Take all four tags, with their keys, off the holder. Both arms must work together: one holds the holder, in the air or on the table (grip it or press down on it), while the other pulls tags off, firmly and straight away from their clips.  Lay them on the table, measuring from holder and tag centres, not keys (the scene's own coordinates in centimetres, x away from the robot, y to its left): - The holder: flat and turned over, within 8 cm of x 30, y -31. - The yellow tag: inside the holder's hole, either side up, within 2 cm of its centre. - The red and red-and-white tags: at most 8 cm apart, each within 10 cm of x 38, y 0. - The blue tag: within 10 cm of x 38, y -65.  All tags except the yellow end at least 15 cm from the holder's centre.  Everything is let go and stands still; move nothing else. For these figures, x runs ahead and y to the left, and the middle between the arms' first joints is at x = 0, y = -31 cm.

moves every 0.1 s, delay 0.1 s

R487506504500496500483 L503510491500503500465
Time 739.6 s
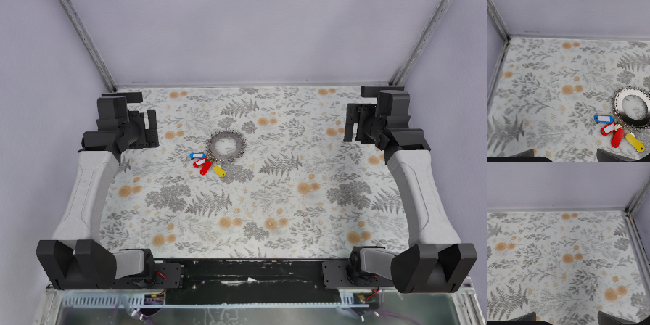C560 R582684380498566575600502501074 L427689377498568574600500503074

R474512509499492500483 L507520483499507500465
R462520510497489499494 L511534474497510501480
R458530510494488499506 L514546470494512501500
R459535510493488499500 L516550471494513501500
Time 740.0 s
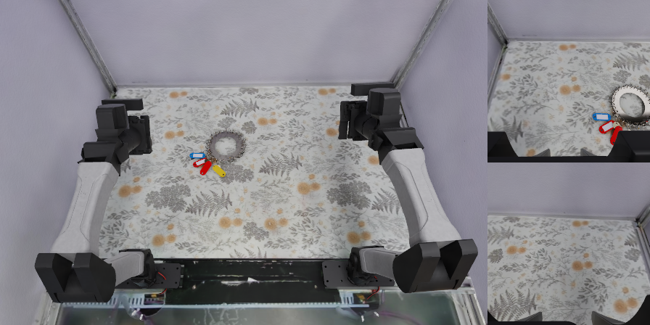C560 R572683384490563577599501512055 L429693372502565576600500497041

R474532505493492499500 L513538478494510500500
R474534503492492498500 L514537480495510500500
R469537505492490498500 L517539481496511501500
R460542507492488498500 L520548475494513501500
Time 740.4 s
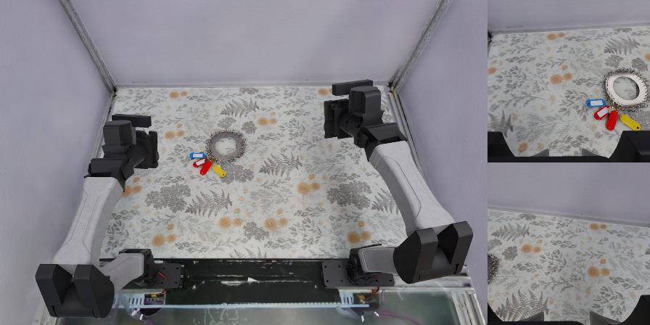C560 R563687388483563576598501521055 L432701367508565576599501488039

R472537502492491497500 L515540480493510501500
R473537501492490497500 L516539484494509501500
R469537503493489497500 L519540487495510501500
R461541506492486497500 L523549484494512501500
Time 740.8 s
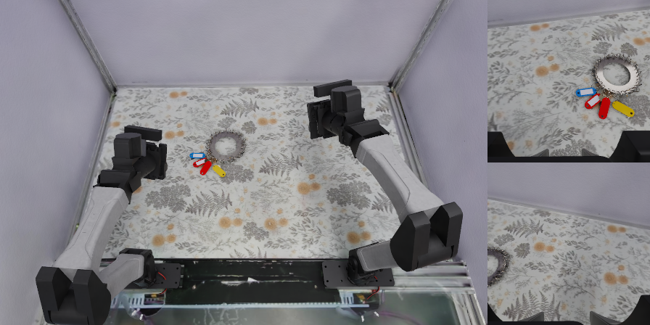C560 R553692392477564574596501529055 L438709365515565574598501479039

R471536501492489497500 L516541484493509501500
R471531503494489498500 L517541488493509501500
R466526507496488498500 L521542495494510502500
R458530509495485498500 L525551495492511502500
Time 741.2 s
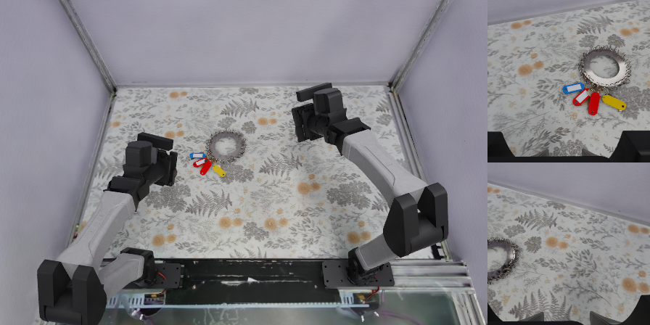C560 R544700394472567568592500538055 L444716365522563574595502470039

R468525505495488498500 L517547489490508503500
R469523506496488499500 L516543493490508503500
R466522509498487499500 L519540501492509502500
R458526511497485499500 L523544505492511503500
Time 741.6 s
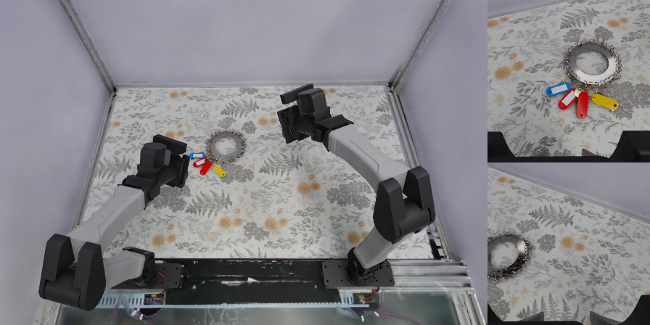C560 R534705398465568564588500548055 L451725368527566570592502462039

R468526504496488498500 L517536498492509503500
R468527504496488498500 L514528499494506502500
R466526508497487498500 L515521505496504501500
R459528511497485499500 L517523508496503501500
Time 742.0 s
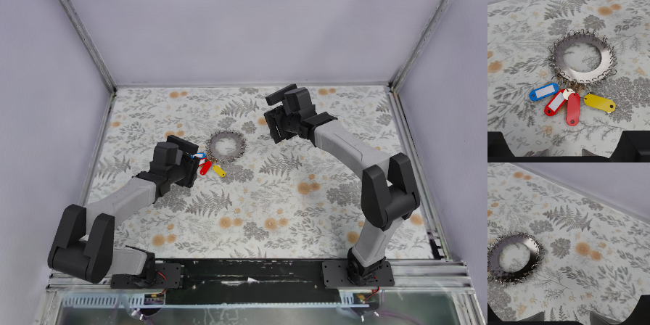C560 R525711402459570559582500557055 L456732371531568566590502456039

R469526504496487499500 L512519505496502501500
R469528504496487498500 L506512501497500501500
R467528507497486498500 L502508499497499501500
R460533510496485498500 L502508498
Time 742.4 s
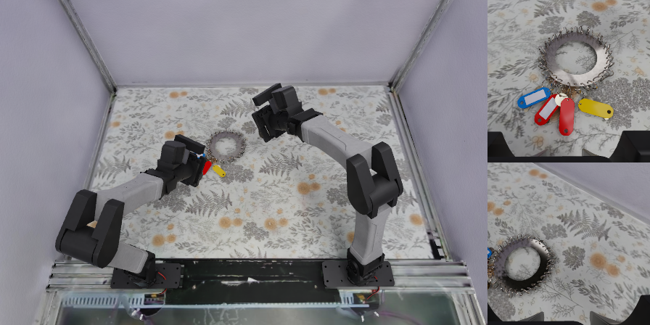C560 R515716406454570554576501565055 L459735372533569564589502454039

R470531502496488498500 L501508498497499500500
R472533502495488498500 L500509497497499501500
R472532504496489498500 L500509497497499501500
R470532507497489498500 L500509497497499501500
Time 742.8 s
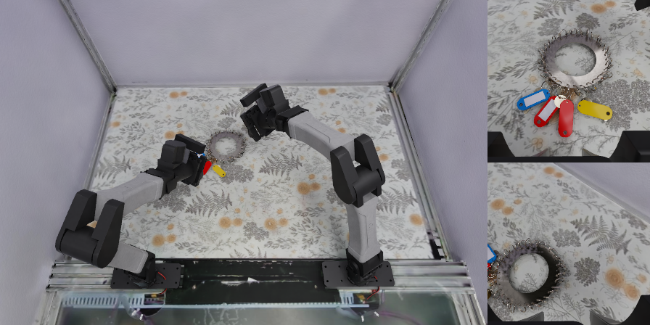C560 R507721411449571548569501572055 L459734373533569565589502454039

R473534501496490498500 L500510497497499501500
R481529496495492498500 L500509497497499501500
R485526496495494498500 L500508497497499500500
R486524498496496498500 L500507497
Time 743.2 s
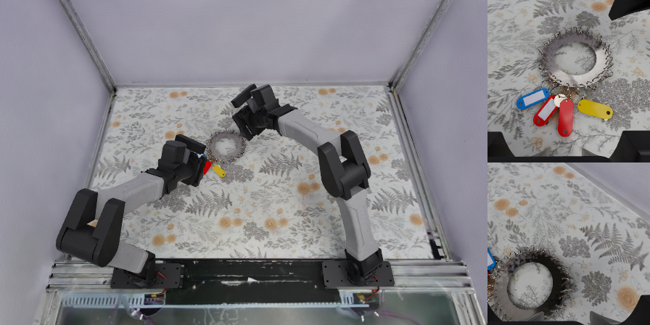C560 R501726413446572545565501576055 L459735372532569564589501454039

R486525499497496498500 L500507497
R487527496496496498500 L500507497
R488527495496497498500 L500507497
R489526496496497498500 L500507497
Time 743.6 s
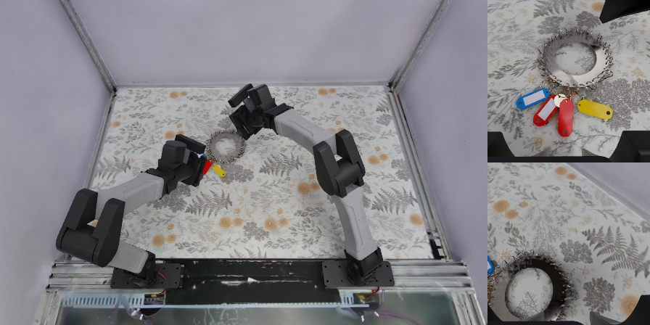C560 R498728415446572544564501576055 L459735372532570564589501454039

R489524496496497498500 L500506498
R488524497497497498500 L500504498
R491523495496498498500 L500502499
R493522493496498498500
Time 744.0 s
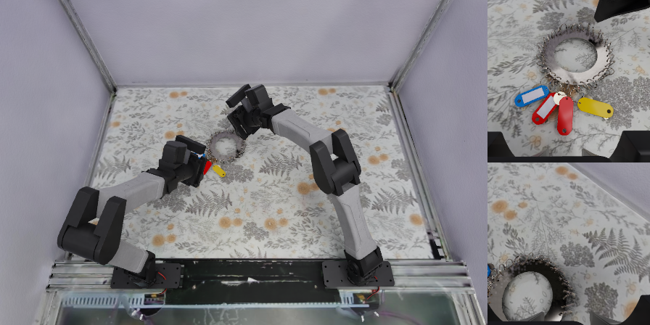C560 R496730416446571544564501577055 L459736372532571563589500454039

R494521492496498498500 L500502499
R495520492496498498500 L500502499
R495520492496498498500
R495520492496498498500 L500502499
R495520492496498498500 L500502499
R495520492496498498500 L500502499
R496517493497498498500
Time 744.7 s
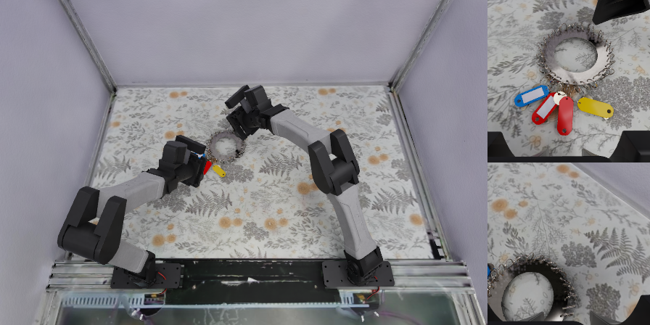C560 R496732416446572543563502577055 L459737372532571563589500454039

R497511495
R499504497
R501502499
R501501499
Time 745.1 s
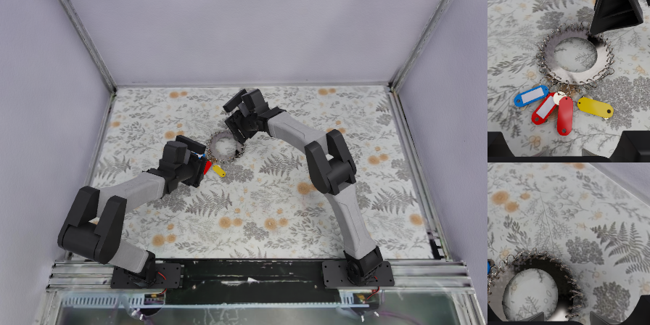C560 R495735415446574541563502578055 L459737372532571563589500454039

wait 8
R494510504 L501507504
R490516508 L503513507
R487520510 L503517507
R490515506 L501511504
R492509506 L503508506
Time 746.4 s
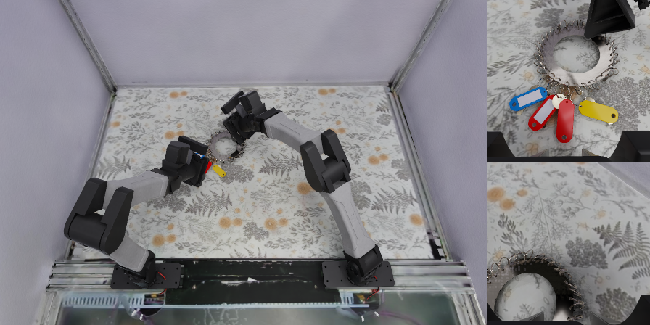C560 R492741417446575540562503578055 L460741374532571563589500454039

R494504508 L505506508
R495501508 L504505507
R496503506 L505501509
R497504505 L506499512
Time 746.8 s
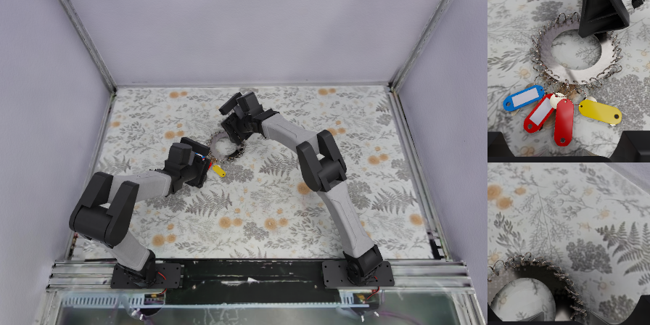C560 R491742418446574540562502579055 L461744375532571562589500454039

R497505505 L507500513
R500500500500500500500 L500500500
R500500500 L500500500
L499500498
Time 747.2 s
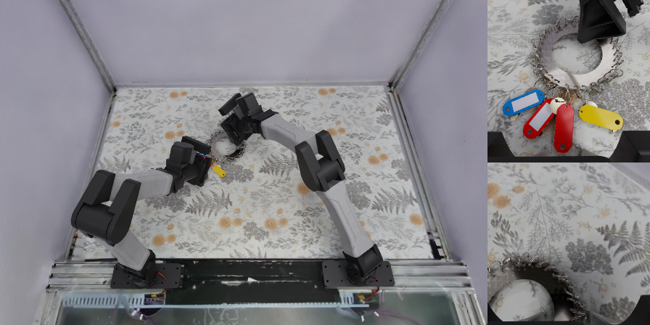C560 R491743418446574540562503579055 L462743376532571563589501455039

L498501497
L499501497
L499501498
L500500499
L500500500
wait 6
R500500500
R500501499
hold
hold
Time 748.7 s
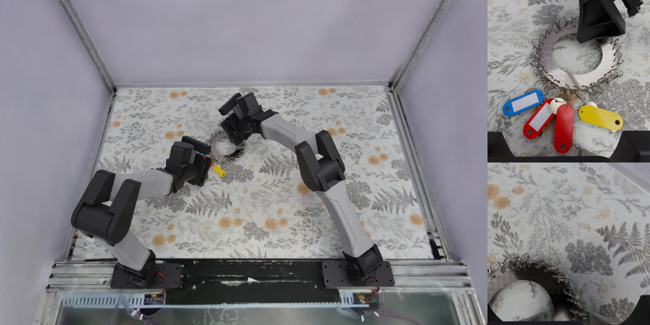C560 R490743419446574540562502579055 L462744376532571563589501455039

R501502498
R501502498
R501502498
hold
hold
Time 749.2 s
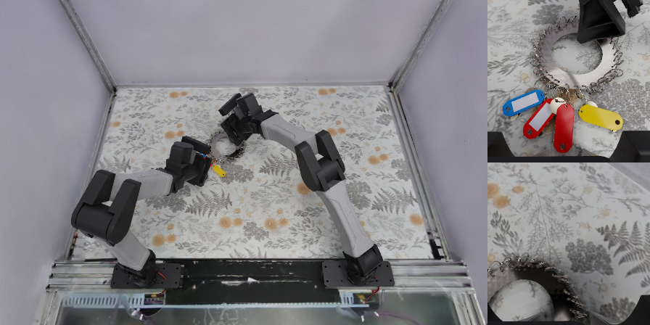C560 R491744418446574540562502579055 L462744376532571563589501455039

hold
R499497502 L504495508502500500500
R497494505501500501500 L506492514503500499500
R496492506 L507491516503500499500
R496491508502501501500 L508493514
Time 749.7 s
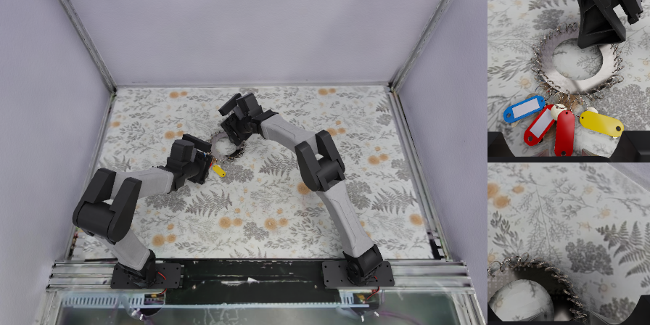C560 R491744418446574540562502579055 L463742379532570564589501455039

R495490509502501502500 L508496511
R495490510503501502500 L507499507
R495493509502501501500 L504502502
R496496507 L501504497499500500500
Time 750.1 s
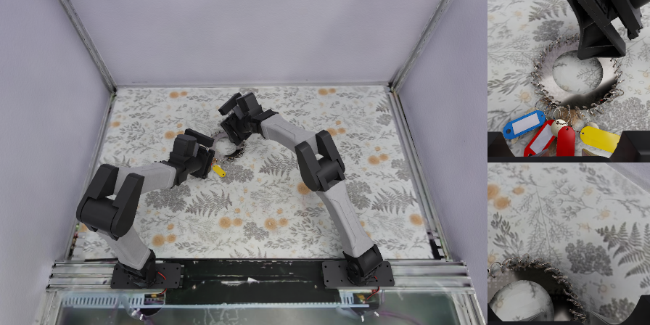C560 R490743419446574540562502579055 L465741382533569564589501454039

R497498506501501501500 L500506495498500501500
R498501505 L500506494
R498502504 L499507493
R499503504500501500500 L499507493
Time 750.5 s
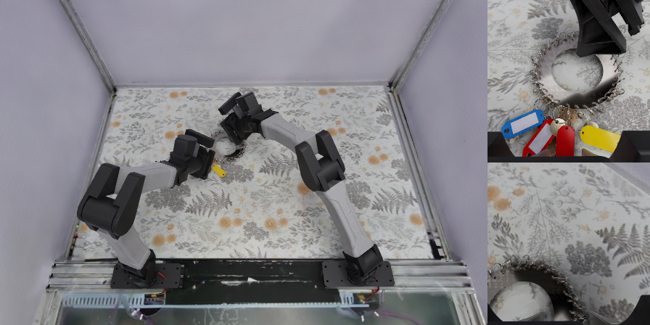C560 R490743419446573541562502579055 L465742382532570564589501454039

R499504503 L499507493
R499504503 L499507493
R499503503 L498507492
R499504503 L498507493
R499503503 L498507492
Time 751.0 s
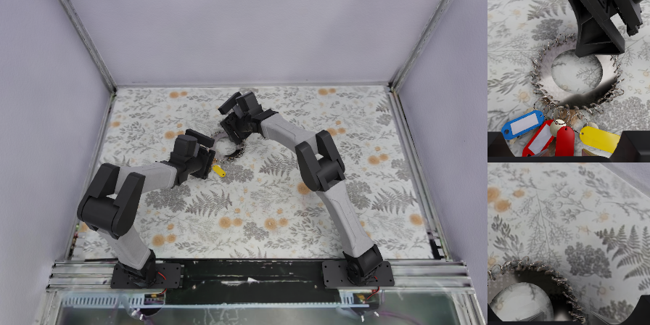C560 R490742419446573541562502579055 L465742382533569564589501454039

R499503503 L498507492
R499503503 L498507492
R499503503 L498507492
R499503503 L498507493
R499503503 L498507493
R499502503 L498505494
R499500503 L499504495
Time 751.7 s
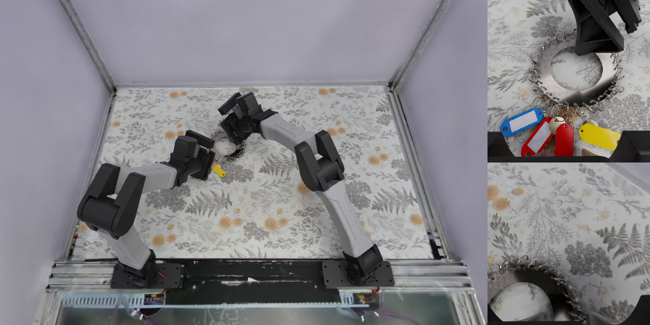C560 R490744419446574540562502579055 L465743381532570564589501454039

R499499503 L499504495
R499499503 L499504495
R499499503 L499504495
R499499503 L498504495
R500499503 L499503497
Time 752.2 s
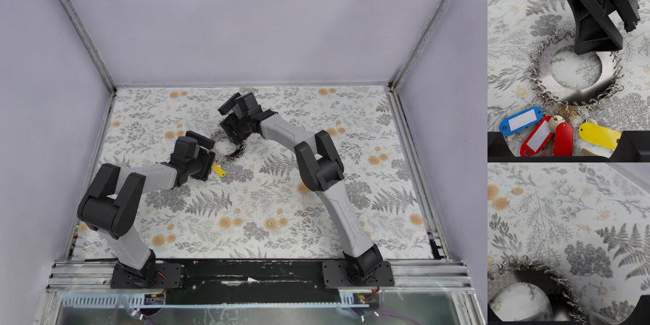C560 R490744419446574540562502579055 L464743381532570563589501454039

R500499502
R500499502
R500499502
R500499502
R500499502500501500482 L498501500499500500490
R500499502500501500482 L496502500499500500490
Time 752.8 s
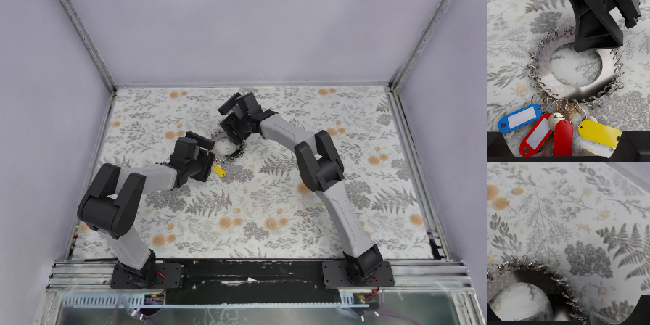C560 R490744419446574540562502579044 L464744380532571563589501454031

R500499502500501500460 L497501500499500500470
R500499503500501500468 L497501500499501500474
R500499503501501500472 L498501500499501500482
R500499503501501500472 L498501499499501500483
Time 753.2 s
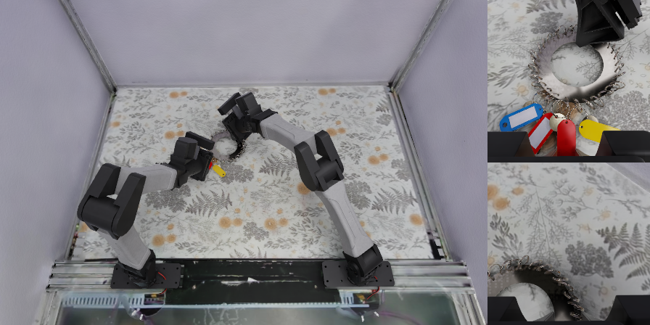C560 R490744419446574540562503579030 L464744381532570564589501454019

R500499503501501500472 L498501500499501500483
R501497504 L494499493
R502494506 L489496487
R504493508 L480494475
R507492513 L473492466
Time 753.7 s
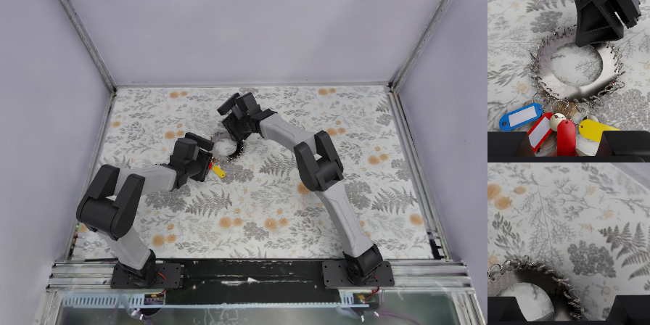C560 R488743417445575537560505580030 L463743378532570564589501454019

R510493517503503500490 L475493470
R521493527505506498490 L474493469
R531493535506509496490 L471493466
R536494539508510495490 L469493463
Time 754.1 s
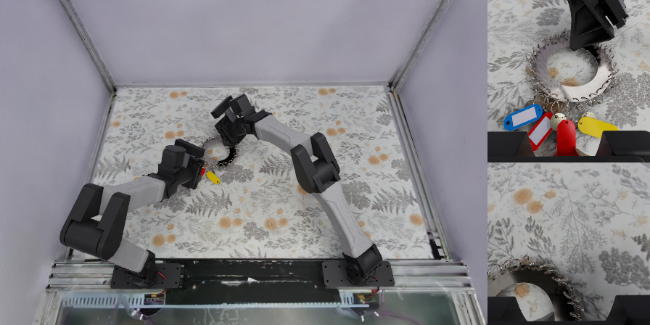C560 R480742410437573526552515584030 L457739370534568564589499454019

R541498543511513492490 L468489469498499503490
R543502541510514492490 L471481478499497503490
R523501520506508495490 L473467505505497500490
R503502500503502498490 L470464519507496499490
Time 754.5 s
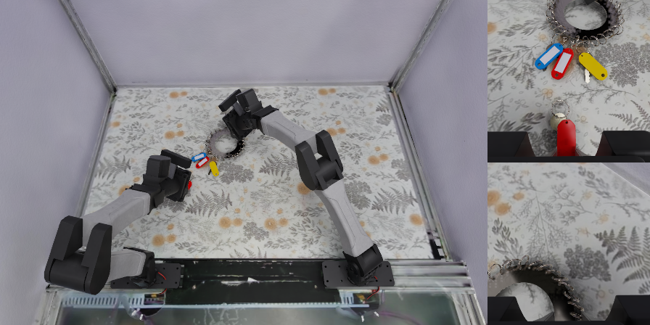C560 R491742422446574541563504577030 L447737358528575560591499459019

R494503491 L471467526506497499490
R496502490 L473469533508499499490
R499498494 L472476537507500499490
R501496497 L473484534505500500490
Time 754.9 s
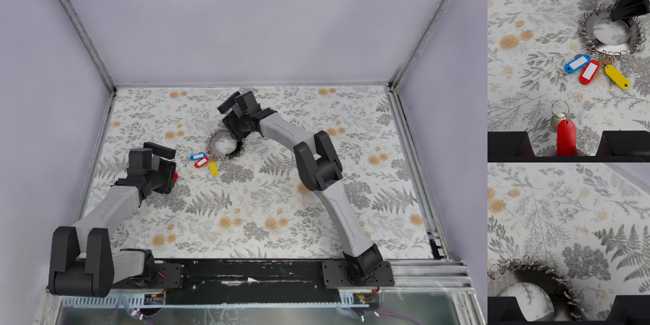C560 R490744420446574541563503578030 L436732365523574564594499467019

R502496498 L472489535505500500490
R502496498 L471490538506499500490
R502496498 L471492538505499500490
R502496498 L471496536505498500490
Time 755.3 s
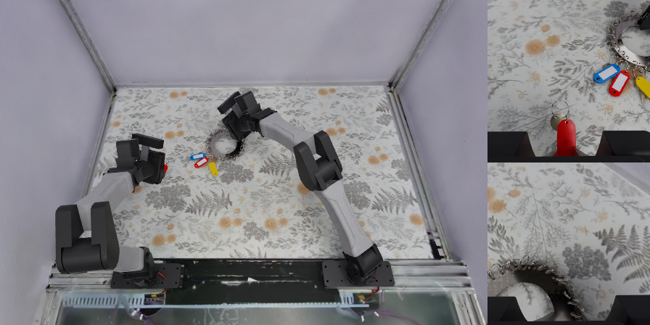C560 R490744420446574541563503578030 L426734373520574564596499472019

R502496498 L471499535505498500490
R502496497 L472500533505498501490
R502496497 L480496525505500501490
R501496498 L483495523505501501490
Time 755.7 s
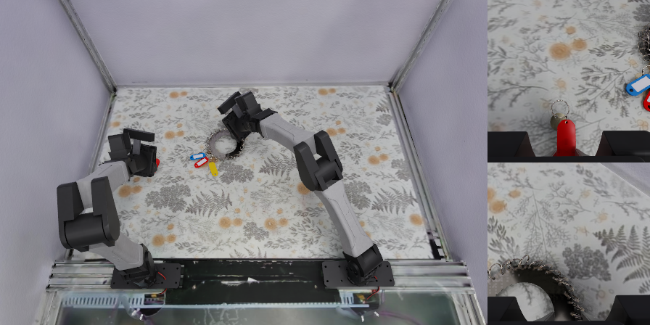C560 R490744420446574541563502578030 L419738381517574565597499476019

R501496498 L483495522505502500490
R501496498 L482496522505502500490
R501496498 L484496520505502501490
R501496498 L488493518505502501490
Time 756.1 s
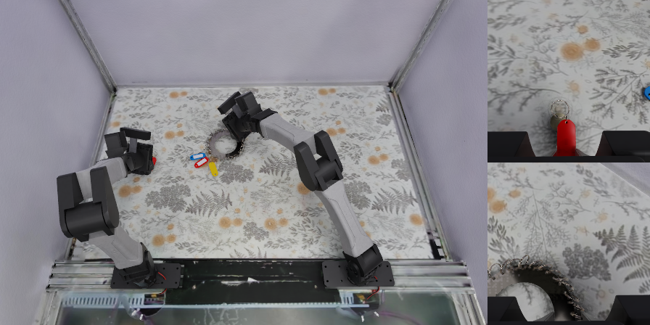C560 R490744420446574541563502578030 L415741384516574565597499477019

R501496498 L490492517505502501490
R501496498 L491493517505502501490
R501496498 L491494518505502501490
R501496498 L492495517505502500490
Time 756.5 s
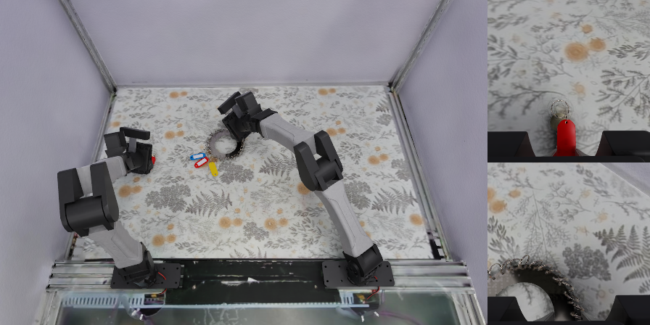C560 R490744420446574541563502578030 L414743385517574565597499477019

R501496498 L492495517505502500490
R501496498 L492494515504502501490
R501496498 L492494512503501501490
R501496498 L492494510503501501490
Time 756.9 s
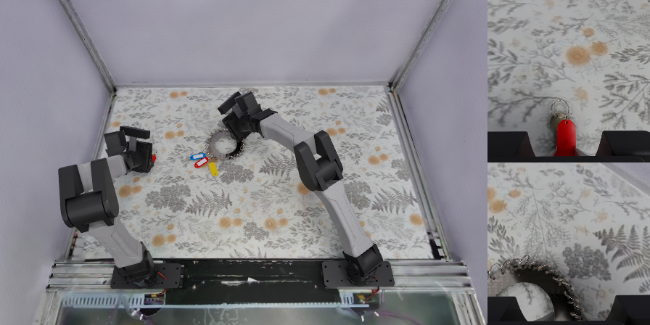C560 R490744420446574541563502578030 L414743387517572567597499476019

R501496498 L492494509503501501490
R500496499 L493494509503501501490
R500496499 L493494508503501501490
R500496499 L493494508503501501490
R500496499 L493494508
R501496499 L493494508
R501496499 L493494507
R500496500 L493494508
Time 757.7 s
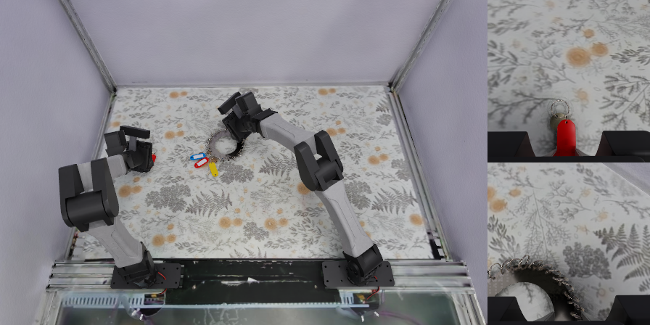C560 R490744420446574541563502578030 L414743388517572567597499476019

R500496500 L493494508
R500496500 L493494508
R500496500 L493494507
R500496500 L495492506502501501521
R500496500 L497490504502501501521
R500496500 L497479504502501501519
R500496500 L496468505503500502500
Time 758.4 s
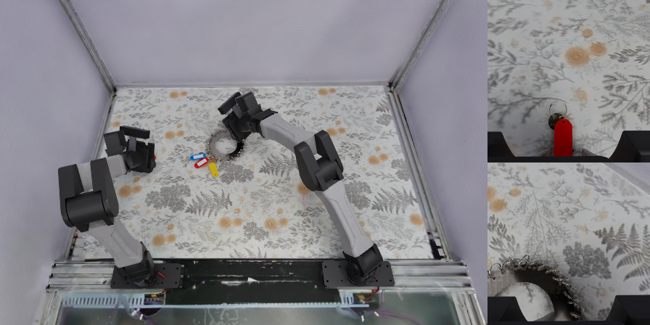C560 R490744420446574541563503578030 L414743387519573566597497475040

R500496500 L495452507504500503500
R499496501 L494437512507500503500
R499497501 L495431514510505503500
R499497501 L498435510510509503500
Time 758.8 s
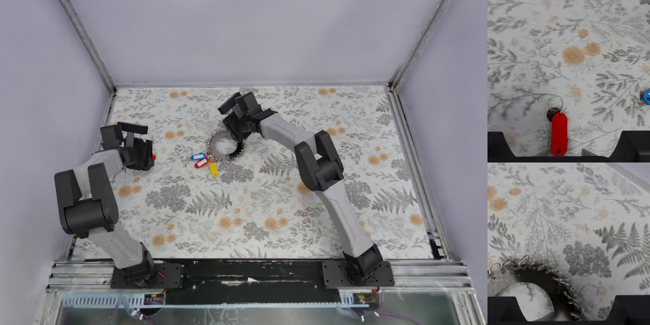C560 R490744420447574540563503578030 L414733386519575563597496475038

R499497501 L509448497508514503500
R499497501 L517457487507517502500
R499496501 L518464487507516502500
R499496501 L524473487508518502500
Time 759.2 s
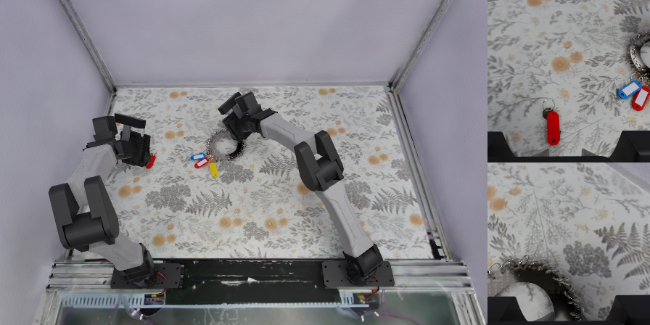C560 R490744420447574540563503578030 L417723381526575560593497464038

R499497501 L532484484508519501500
R499497501 L533491481506518500500
R499497501 L535503479503518500500
R499496501 L537509481502519500500
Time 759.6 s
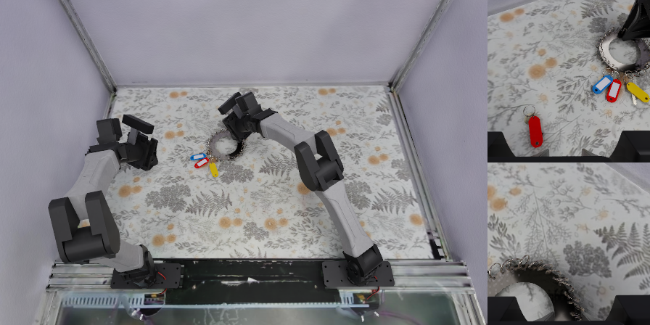C560 R490744420447574540563503578030 L426721376535573559586499449038

R499497501 L535510483502517500500
R499497501 L534512491503517500500
R499497501 L535513497503517500500
R499496501 L532514499502516500500
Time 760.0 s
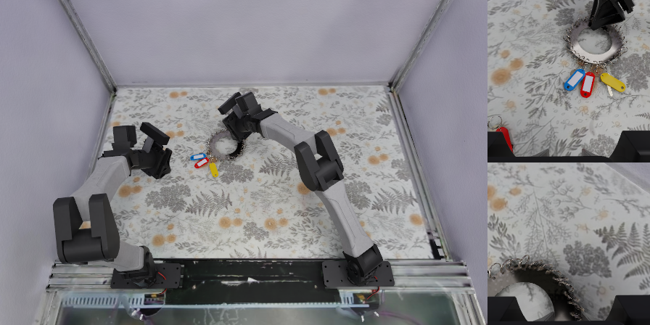C560 R490744420447574540563503578030 L437726374544573553576501435038

R499496501 L529520501499516500500
R499497501 L524522504499514500500
R499497501 L522519508500514500500
R499497501 L519512510501512499500
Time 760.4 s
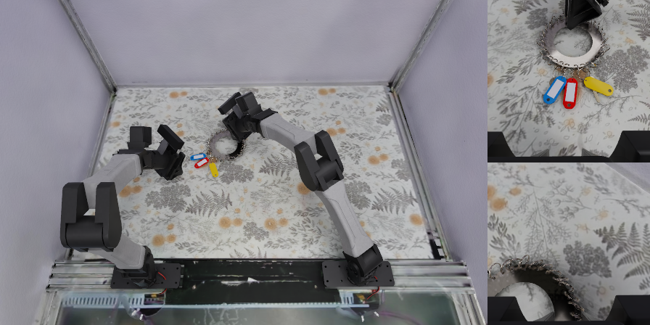C560 R490744420447574540563503578030 L444734375550574544567499425038

R499497501 L514502509502509499500
R499497501 L512495515504506499500
R499497501 L511492518505505499500
R499497501 L511494518505504499500
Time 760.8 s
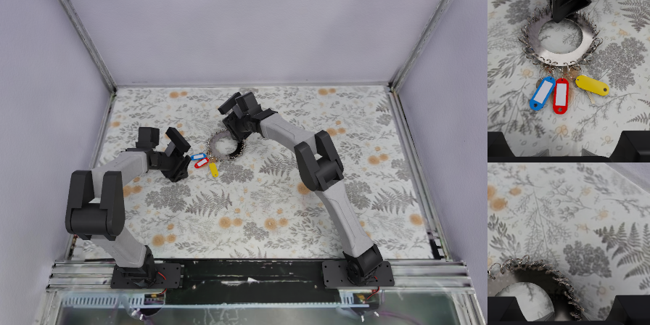C560 R490744420447574540563503578030 L447738376553575540562498422038

R499497501 L510496515504503499500
R499497501 L509496514503502499500
R499497501 L508496514503502499500
R499497501 L508495514503501499500
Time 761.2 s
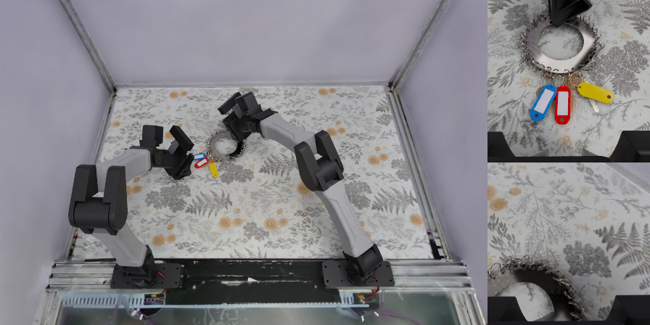C560 R490744420447574540563503578030 L449739379554575540561499421038

R499497501 L507494512503501499500
R499497501 L506493510
R499497501 L504492509
R499497501 L504492509
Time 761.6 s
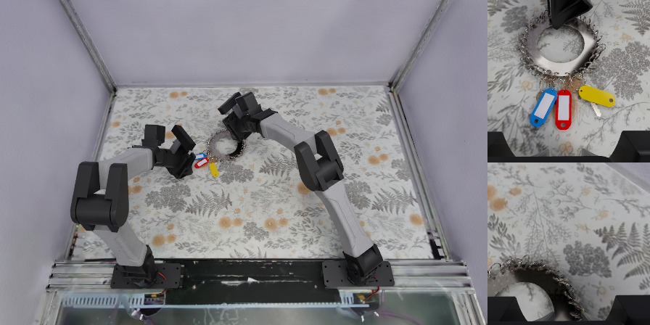C560 R490743420447574541563503578029 L450740379554574540560499420038

R499497501 L504492509
R499497501 L504492509
R500498501 L504492509
R500498501 L504492509
L503493507
L501496503
